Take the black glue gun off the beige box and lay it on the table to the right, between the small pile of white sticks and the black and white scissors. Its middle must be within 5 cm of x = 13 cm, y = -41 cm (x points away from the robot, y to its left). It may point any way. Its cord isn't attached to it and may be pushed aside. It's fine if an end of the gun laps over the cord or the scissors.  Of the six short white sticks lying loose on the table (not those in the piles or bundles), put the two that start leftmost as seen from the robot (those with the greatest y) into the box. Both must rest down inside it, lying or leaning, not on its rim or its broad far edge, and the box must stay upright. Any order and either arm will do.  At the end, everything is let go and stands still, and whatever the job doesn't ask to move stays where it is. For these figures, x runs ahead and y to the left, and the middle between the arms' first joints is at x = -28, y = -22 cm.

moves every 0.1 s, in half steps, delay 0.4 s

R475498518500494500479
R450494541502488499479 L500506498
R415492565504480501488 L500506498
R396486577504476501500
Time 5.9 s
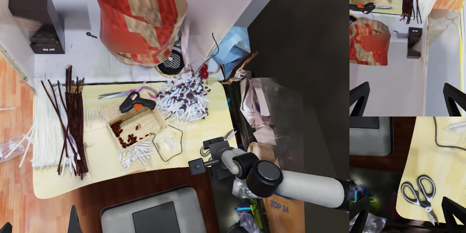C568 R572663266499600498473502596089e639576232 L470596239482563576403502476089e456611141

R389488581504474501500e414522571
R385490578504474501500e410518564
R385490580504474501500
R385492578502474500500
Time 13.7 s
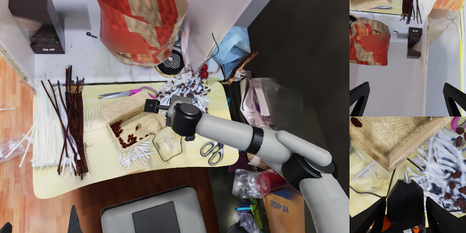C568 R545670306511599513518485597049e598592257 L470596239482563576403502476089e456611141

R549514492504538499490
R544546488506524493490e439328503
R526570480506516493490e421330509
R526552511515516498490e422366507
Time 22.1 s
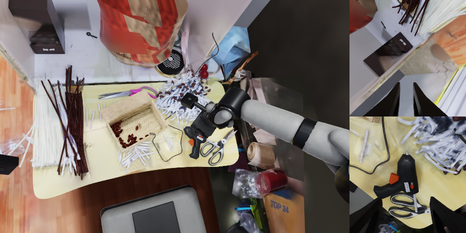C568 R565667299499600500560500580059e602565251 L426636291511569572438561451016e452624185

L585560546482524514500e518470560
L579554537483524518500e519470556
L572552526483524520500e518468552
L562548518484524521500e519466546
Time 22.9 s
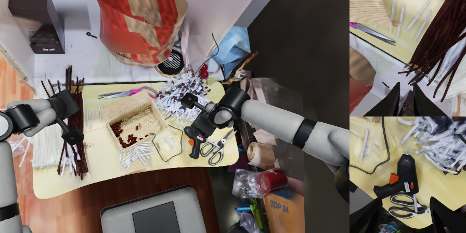C568 R565667299499600500560500580059e602565251 L460667310518589543416537459016e458615209

L513520499492518523500e516474525
L502516499493516521500e515476522
L500512498494512517500e512480517
L499508498497510514500e509484513
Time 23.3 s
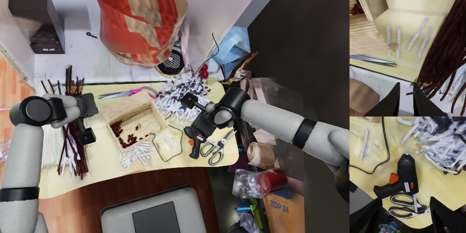C568 R565667299499600500560500580059e602565251 L468674310508595532406518470016e461609216

L496506499498508510500e506488508
L494504499499504506500e503494505
L494502500e501498502
L496504499
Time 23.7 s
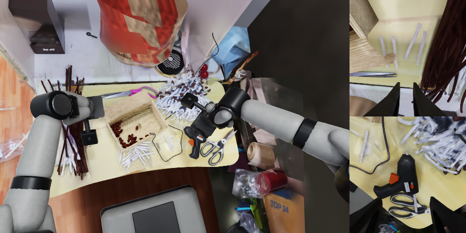C568 R565667299499600500560500580059e602565251 L470678310498596526402504480016e464605220

L496504499
L496504499
L494504499
L495504497
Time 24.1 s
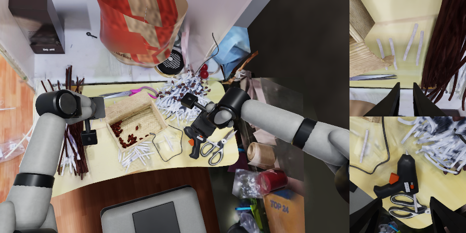C568 R565667299499600500560500580059e602565251 L470678310496597526402500483016e465603221

L497504497
L497504497
L495504497
L495504497
L495504497
L495504497
L495504497
L495504497
L495534495498494501500
L494566492494490500500
L496574493494490500500
L503572488494492499500
L503536497
L502512500
L495500503
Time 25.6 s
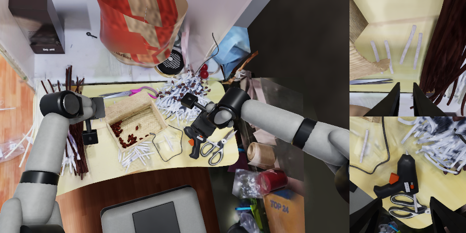C568 R565667299499600500560500580059e602565251 L469684310493597524402498479016e467605223

L497500503
hold
L496500501
L496500501
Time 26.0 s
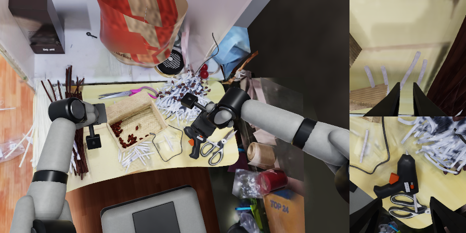C568 R565667299499600500560500580059e602565251 L470692308493598521403498477016e470608224

L494502500
L496502501
L494502500
L496500501
L496500501
L494502500
L492510500
L492518500
L496522499
L498524500
L498520500
L499522498
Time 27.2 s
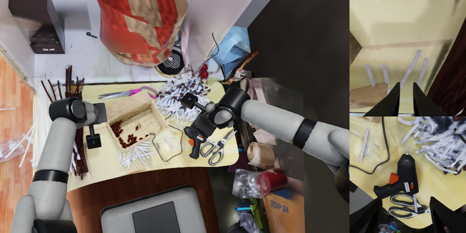C568 R565667299499600500560500580059e602565251 L470692308493597522403498477016e470609224

L499516498499498498484
L499510498499498498484
L499504498500500500494
L497508495
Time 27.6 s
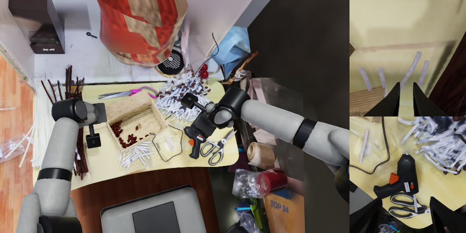C568 R565667299499600500560500580059e602565251 L469694309493597522403498477016e472609225

L495506495
L495508495
L495502495
L495496495
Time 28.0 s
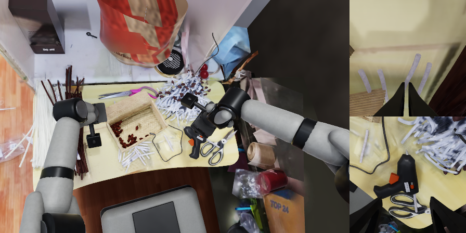C568 R565667299499600500560500580059e602565251 L470695310494597522403499476005e473609226

L493496494
L489502493
L489506493
L493504494
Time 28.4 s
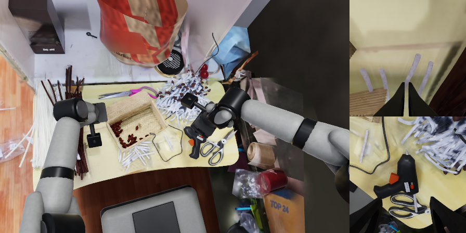C568 R565667299499600500560500580059e602565251 L470694310494597523403499476005e473609226

L493504494
L493506494
L493506494
L493506494
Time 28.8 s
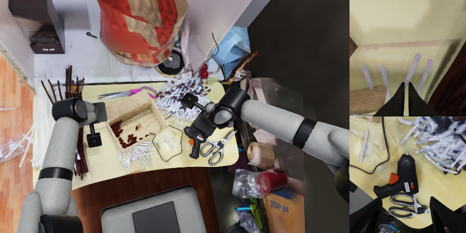C568 R565667299499600500560500580059e602565251 L470694310494597523403499476005e472609226

L493504494
L493504494
L493504494
L491506494
L491506494
L491474494
L493444494
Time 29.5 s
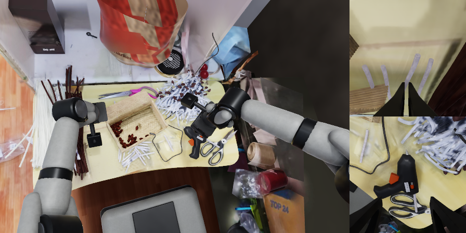C568 R565667299499600500560500580059e602565251 L470694310494597523403499476004e472609225

L491418496
L485402500
L526424494498506501496
L565454489495512503496
L604484487492518500496
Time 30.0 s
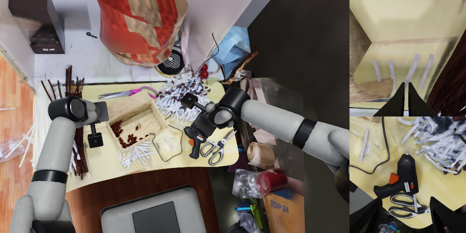C568 R565667299499600500560500580059e602565251 L471688309495597522403500476004e469607223

L619502485492518500496
L626502491492518498496
L630502491492518498496
L618506497494518499496
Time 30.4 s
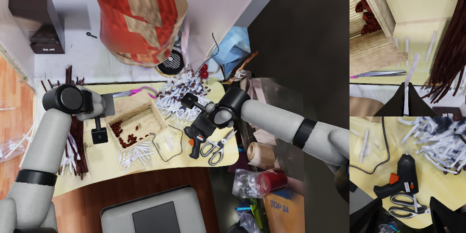C568 R565667299499600500560500580059e602565251 L479673309495598521402499481004e466601223

L609518494494518499500
L564536493494514500500
L528544497496510501500
L500500500500500500500
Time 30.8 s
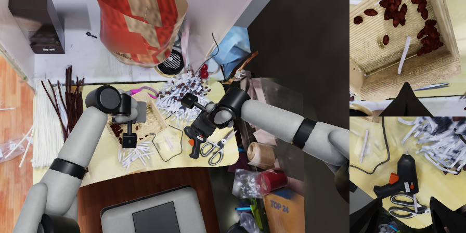C568 R565667299499600500560500580059e602565251 L505674306498599515400499495000e473602227

L500500500500500500500
L499498506
L499506504
L499504498
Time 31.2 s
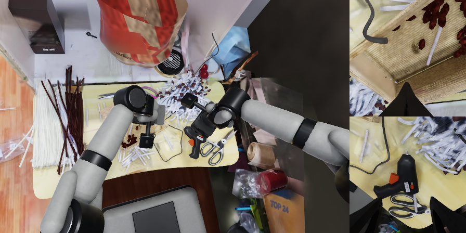C568 R565667299499600500560500580059e602565251 L517679305499599513400499504000e481604231

L496504499
L496506499
L471508484500508500519
L445510472502516499519
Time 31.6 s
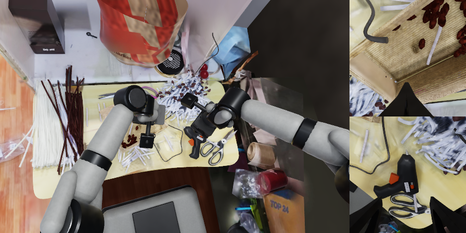C568 R565667299499600500560500580059e602565251 L517678306499599514400498504000e480605231

L428526467502516499516
L424546466502514500500
L455562474500508500500
L482566483e502522492
L498560493e514514503
L499552498
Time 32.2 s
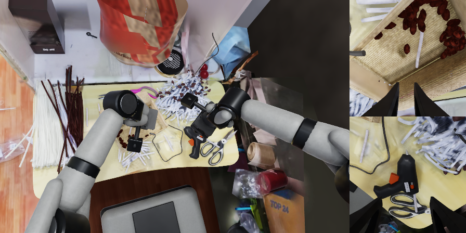C568 R565667299499600500560500580059e602565251 L509679303502599517401499515018e475606227

L501526502
L502510500
L498504500
L500504500
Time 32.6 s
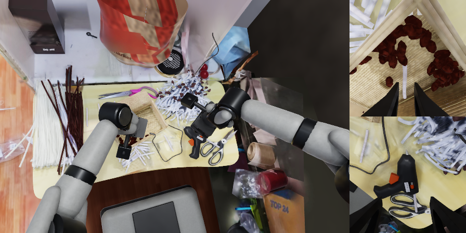C568 R565667299499600500560500580059e602565251 L505691299502599515402499518018e473611225

L498504500
L498504500
L498504500
L498504500
L498504500
L498504500
L498504500
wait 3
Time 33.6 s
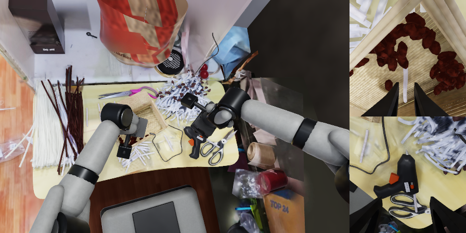C568 R565667299499600500560500580059e602565251 L505692300502599516402499518018e475611225

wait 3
L501510502
L503520505
L506524501
L506520500
L503516497498498501481
L500514492498498501481
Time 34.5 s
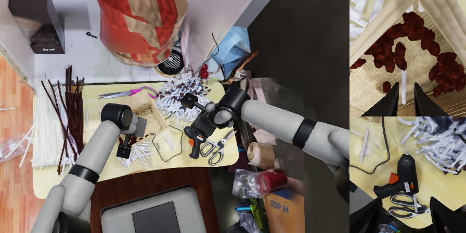C568 R565667299499600500560500580059e602565251 L505694300502599516402499518018e475612225

L494514490498500501493
L494514484
L493508488
L493510488
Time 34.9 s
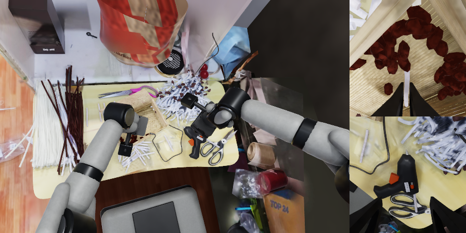C568 R565667299499600500560500580059e602565251 L506695302503599517402500517005e477612226

L492510490
L492508490
L495508488
L494508490
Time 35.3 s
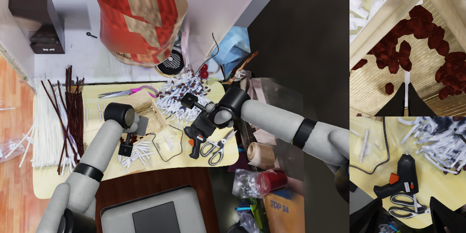C568 R565667299499600500560500580059e602565251 L506695302503598517402500518003e477613226

L492510490
L492510490
L495508488
L495510488
L492510490
L492508490
L495508488
L494508490
L492508490
L492490490
L494470490
L510464501500496502497
L526468511500494502497
L543480519500492502497
L560488525500492500497
L548506516
